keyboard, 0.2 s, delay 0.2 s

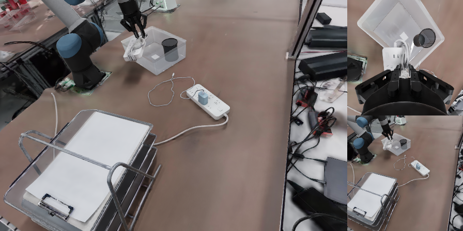R -210 416 889, 13 99 -1, 99 -13 -7, 21. Camera 624, -8 76 65, 99 11 0

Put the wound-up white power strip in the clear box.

> a4 w41 q14 x21
